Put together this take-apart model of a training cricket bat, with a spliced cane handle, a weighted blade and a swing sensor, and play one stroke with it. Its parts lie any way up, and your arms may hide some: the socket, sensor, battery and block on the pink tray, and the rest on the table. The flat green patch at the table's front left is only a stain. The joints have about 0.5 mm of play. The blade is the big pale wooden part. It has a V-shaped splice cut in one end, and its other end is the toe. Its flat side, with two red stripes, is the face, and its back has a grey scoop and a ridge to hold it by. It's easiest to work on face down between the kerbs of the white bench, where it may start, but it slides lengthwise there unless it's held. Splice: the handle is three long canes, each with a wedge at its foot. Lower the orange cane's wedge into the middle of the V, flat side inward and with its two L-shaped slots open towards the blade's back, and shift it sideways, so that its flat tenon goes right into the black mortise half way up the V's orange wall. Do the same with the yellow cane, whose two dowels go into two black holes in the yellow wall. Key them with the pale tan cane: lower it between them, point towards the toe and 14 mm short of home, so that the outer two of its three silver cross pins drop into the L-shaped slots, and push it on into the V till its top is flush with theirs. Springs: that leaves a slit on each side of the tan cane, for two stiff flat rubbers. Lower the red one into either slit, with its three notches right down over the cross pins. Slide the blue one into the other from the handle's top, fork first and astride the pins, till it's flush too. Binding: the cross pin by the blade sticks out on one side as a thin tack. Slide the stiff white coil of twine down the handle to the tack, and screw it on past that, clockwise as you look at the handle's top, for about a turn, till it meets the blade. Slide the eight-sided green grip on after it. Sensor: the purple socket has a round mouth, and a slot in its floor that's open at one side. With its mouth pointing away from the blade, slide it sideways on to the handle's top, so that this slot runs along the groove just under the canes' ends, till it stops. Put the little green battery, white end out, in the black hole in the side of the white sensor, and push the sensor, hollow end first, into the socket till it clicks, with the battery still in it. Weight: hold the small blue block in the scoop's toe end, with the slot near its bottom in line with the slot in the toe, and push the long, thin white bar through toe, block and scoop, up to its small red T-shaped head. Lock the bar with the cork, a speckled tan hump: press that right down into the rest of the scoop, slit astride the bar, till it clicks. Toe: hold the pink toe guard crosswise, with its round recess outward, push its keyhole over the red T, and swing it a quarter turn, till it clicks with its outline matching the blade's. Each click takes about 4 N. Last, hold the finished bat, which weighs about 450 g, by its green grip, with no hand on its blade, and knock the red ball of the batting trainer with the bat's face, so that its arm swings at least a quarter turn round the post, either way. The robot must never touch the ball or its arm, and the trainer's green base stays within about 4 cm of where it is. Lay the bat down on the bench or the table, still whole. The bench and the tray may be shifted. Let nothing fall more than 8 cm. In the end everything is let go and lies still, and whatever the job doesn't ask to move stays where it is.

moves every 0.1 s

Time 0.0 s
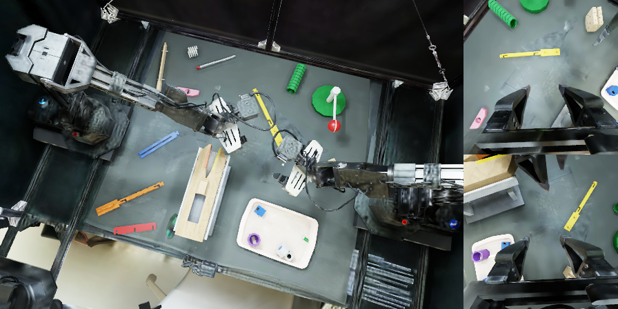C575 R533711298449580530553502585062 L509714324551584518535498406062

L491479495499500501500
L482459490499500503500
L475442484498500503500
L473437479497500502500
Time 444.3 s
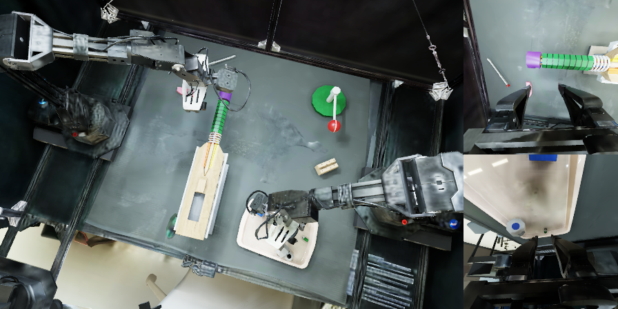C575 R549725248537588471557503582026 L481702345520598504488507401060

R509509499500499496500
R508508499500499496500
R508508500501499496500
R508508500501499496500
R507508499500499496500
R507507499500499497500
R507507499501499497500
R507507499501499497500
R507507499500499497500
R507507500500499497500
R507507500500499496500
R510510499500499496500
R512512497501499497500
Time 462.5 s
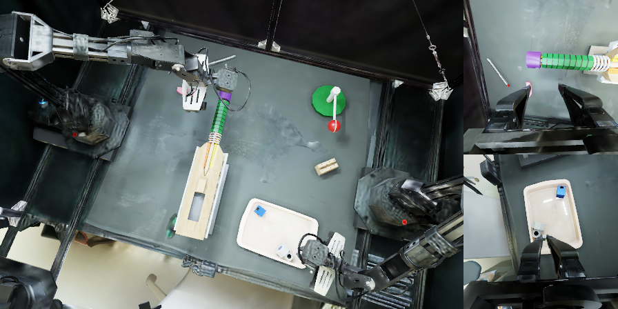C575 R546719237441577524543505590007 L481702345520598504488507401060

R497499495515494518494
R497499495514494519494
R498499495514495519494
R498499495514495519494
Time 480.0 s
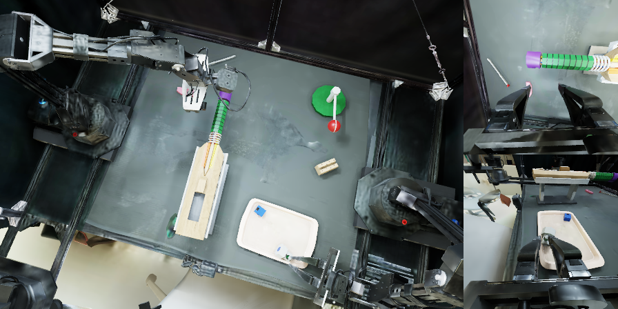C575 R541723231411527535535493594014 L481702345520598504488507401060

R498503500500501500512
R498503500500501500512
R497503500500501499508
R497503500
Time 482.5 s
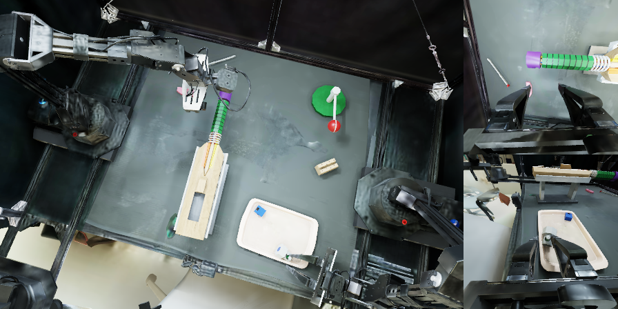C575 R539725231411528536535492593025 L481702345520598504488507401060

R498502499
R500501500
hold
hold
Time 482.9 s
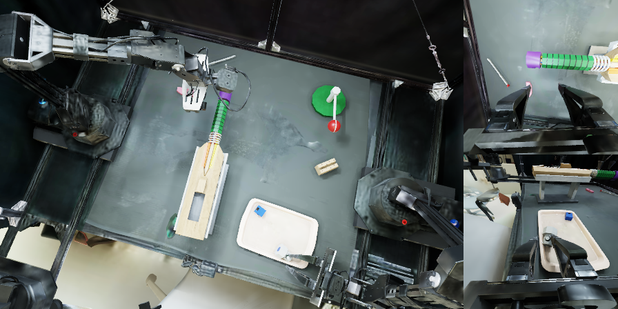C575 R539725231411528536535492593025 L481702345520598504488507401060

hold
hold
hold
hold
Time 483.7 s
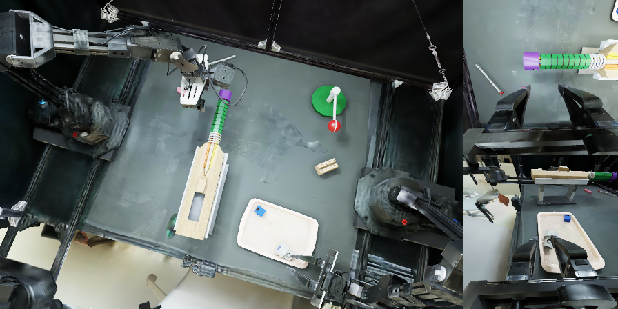C575 R539721231412529538537493593025 L481706344526596487483491402060

R502469501496508494506 L501512498480498487500
R501474503493512490506 L501512497481497485500
R499480502489514488508 L501514498483495483500
R496484504489515487506 L501515499485493482500
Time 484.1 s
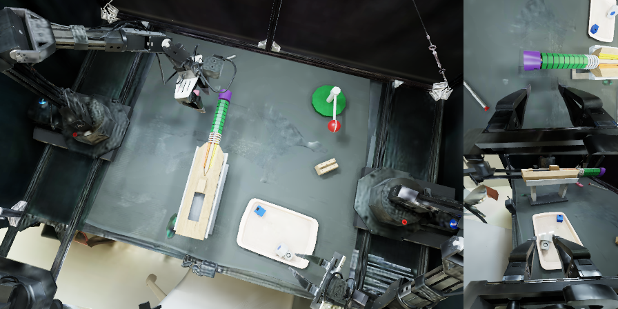C575 R540713232422542547549493587033 L482710344544584468480475405060

R496488504489513485508 L502516499489491482500
R496489504488512484505 L501518499492489483500
R496491503487511484508 L500518499496489486500
R496491502486510484506 L500519500499489489500
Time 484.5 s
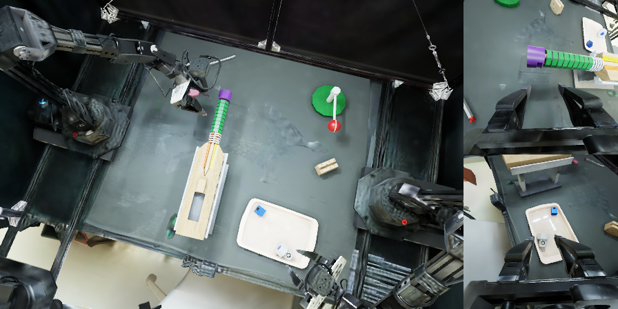C575 R540711234441563550560492580043 L483715344564570469483473405060

R496494501485508484508 L499513499499493494500
R495495501485507484505 L498507498498496498500
R494497501484505484507 L498504497
R494498501484504484505 L498503497
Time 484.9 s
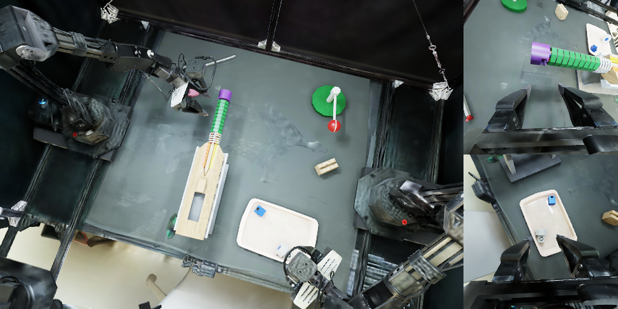C575 R540711236461582542564491576051 L483717345568568472487474404060

R493499501483504485500 L497504497
R493501500482503486500 L497504497
R493504500482502487500 L497504497
R492505500481502487500 L498504497
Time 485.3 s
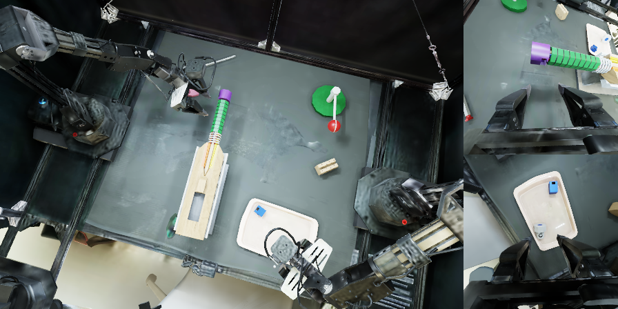C575 R539713237480594526565492576052 L483717345568568472487474404060

R492508500482502489500 L498504497
R492511500484502490500 L497503497
R493513499489501494500 L498503497
R493511498492500497500 L498503497
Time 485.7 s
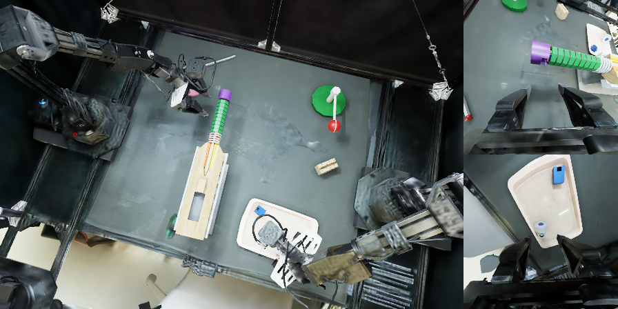C575 R538718238493599511566497575052 L483717345568568472487474404060

R494507497495499499500 L497503497
R495506499 L497503497
R496507500 L497503497
R496507500 L498502497
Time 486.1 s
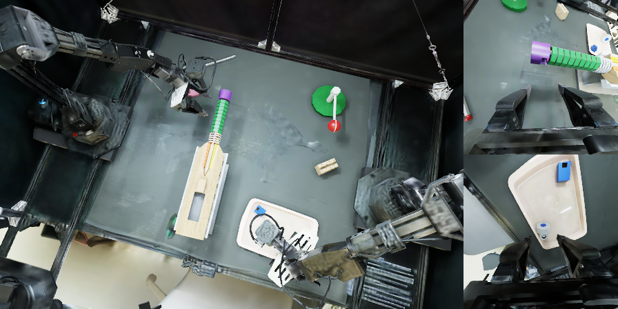C575 R537720237493599508566499575052 L483717345568568472487474404060

R497508501 L498502497
R498509501 L499502498
R499509502 L499502498
R499506502 L499502498
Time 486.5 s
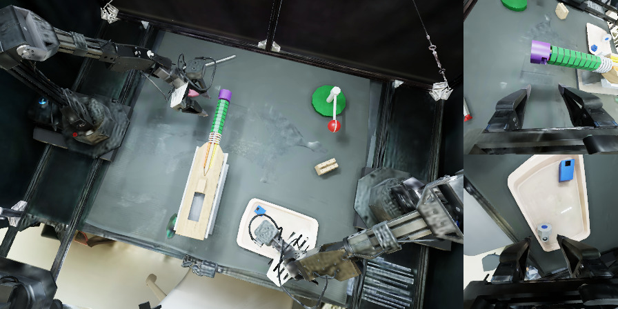C575 R537722237493599507566499575052 L483717345568568472487474404060

R499504502 L499501498
R499502502 L499501498
R499501502 L499501498
R499501502 L499501499
R498501501 L499501499
R498501501 L499501499
R499501502 L499501498
R499501502 L499502498
R498501501 L499502498
R498501501 L499501499
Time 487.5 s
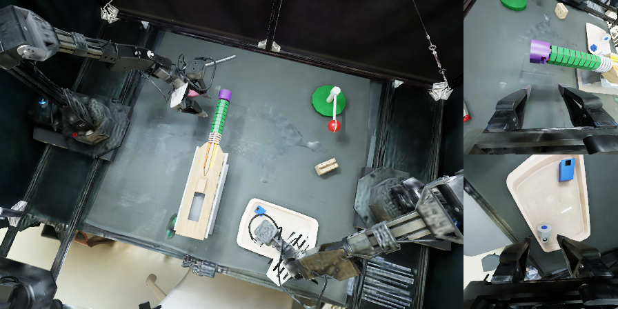C575 R537723237493600507566499575053 L482718344568568471487473405060

R499501501
R499501501
R498500501
R498500501
R499501502
R499501501
R498501501
R498500501
R499501501
R499501501
R498500501
R498500501
R499501501
R499501501
R498506503498499500500
R497511505496498499500
R497514506496498498500
R497513505496499498500
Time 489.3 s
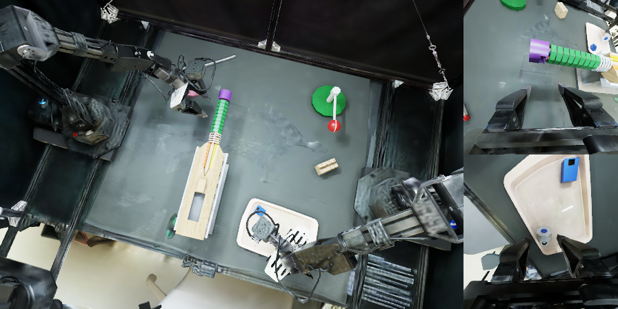C575 R536726238495600504565500576053 L482718344568568471487473405060

R499511503497499499500
R499509502
R499509501
R499508501
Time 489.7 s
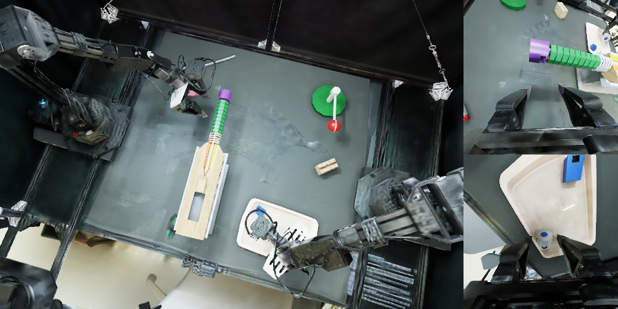C575 R536729239496600502565501576053 L482718344568568471487473405060

R499506502
R499505502
R499505501
R499505501
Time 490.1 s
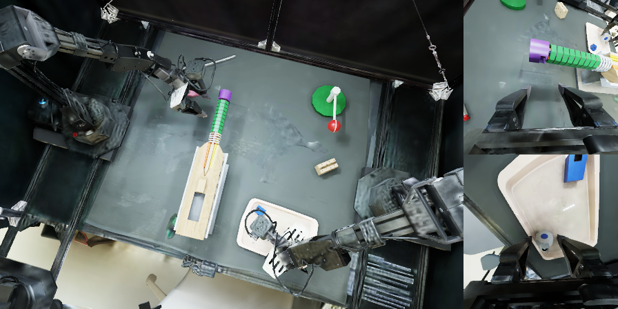C575 R536730239496600502565501576053 L482718344568568471487473405060

R499504501
R500503501
R499501501
R500501501
R499501501
R499501501
R499501501
R499501501
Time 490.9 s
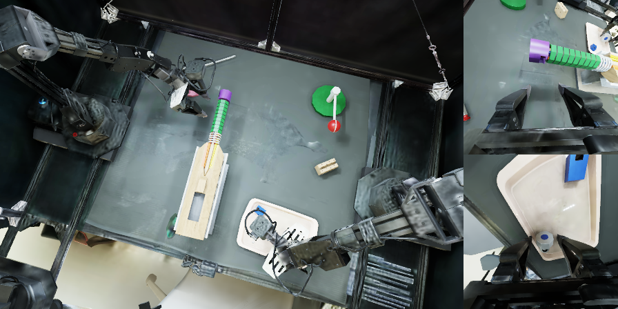C575 R536731239496600502565501576053 L482718344568568471487473405060

R499501501
R500501501
R500501501
hold
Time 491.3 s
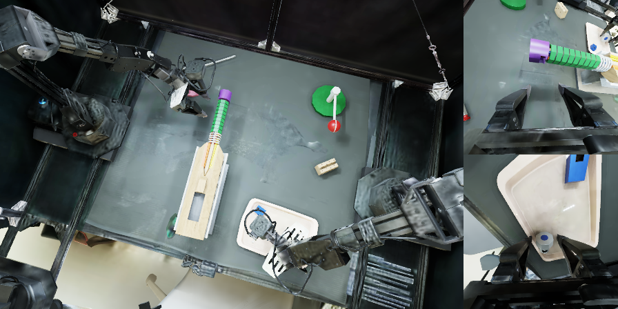C575 R535731239495600502564502576053 L482718344568568471487473405060

hold
R500501501500499500460
R501501500500499500460
R500500500500500500460
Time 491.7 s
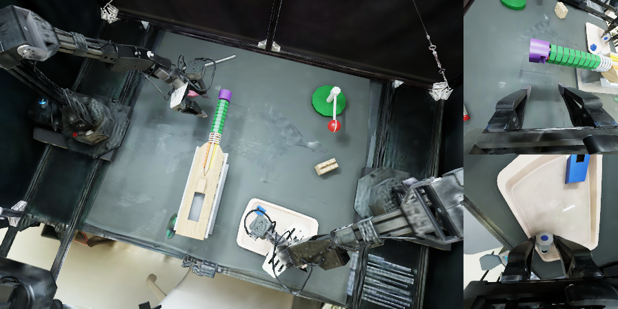C575 R535731239495600502564502577035 L482718344568568471487473405060

R500500500500500500465
R500500500500500500465
R500500500500500500465
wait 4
R500492501
R500483501
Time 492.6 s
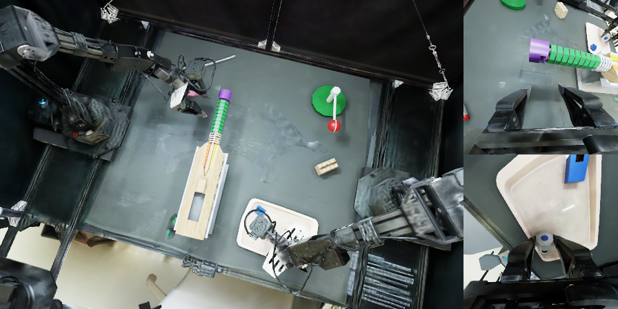C575 R536731239497600502564501577035 L482718344568568471487473405060

R498468506499501502490
R495456509498503504490
R491458520497505506490
R490465528496507507490
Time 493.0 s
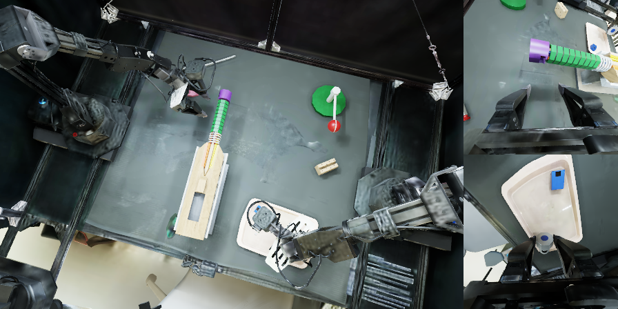C575 R536720245494600501566503575035 L482718344568568471487473405060

R491475527496507507490
R494483530496507506490
R495487533496507506490
R494488539496508507490
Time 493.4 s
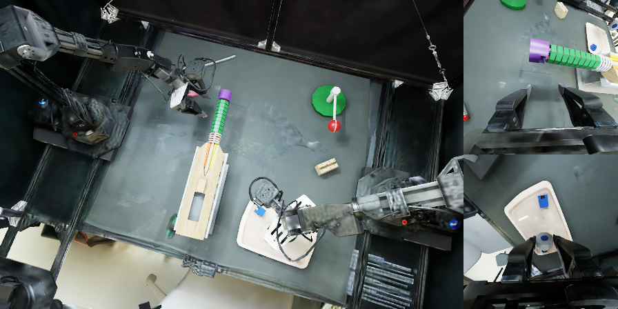C575 R534715256488599497572511568035 L482718344568568471487473405060

R495491528497506506490
R495491528497506506490
R495490531496507507490
R494489538496509507490
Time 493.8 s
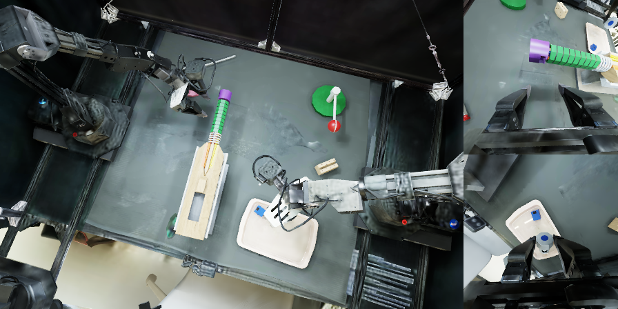C575 R532712268481598494577518562035 L482718344568568471487473405060

R495491529497507506490
R495491528497506506490
R494490531496506506490
R493489539496509507490
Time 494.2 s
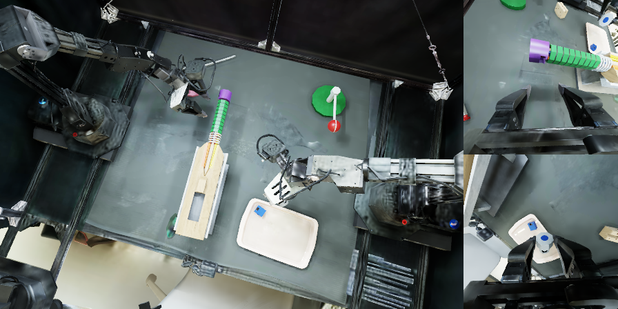C575 R531711279476597492580525555035 L482718344568568471487473405060

R494490529497507506490
R492489528497507507490
R490488532497507508490
R489487540497509508490
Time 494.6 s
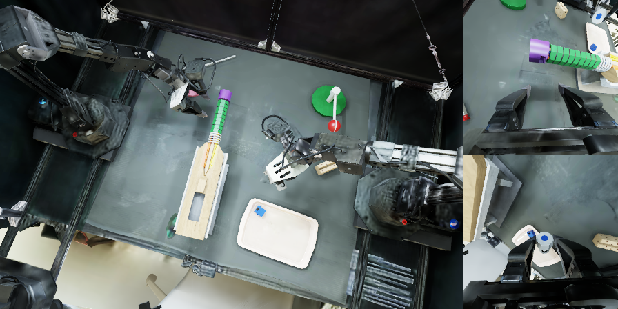C575 R530708292468594490583533545035 L482718344568568471487473405060

R489489532498507506490
R489491530497506506490
R488491534497506507490
R488491542496509508490
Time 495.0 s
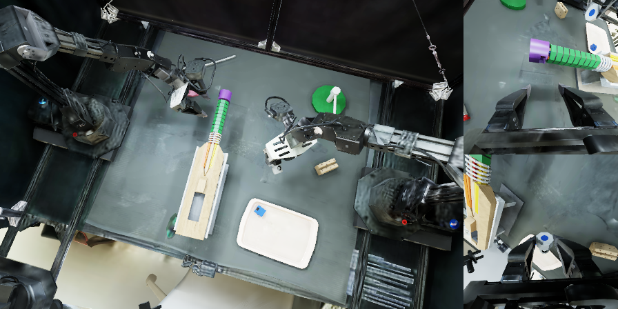C575 R529707302463592489584538538035 L482718344568568471487473405060

R491492531497507506490
R490492531498507506490
R487493534497506507490
R487493542497508507490
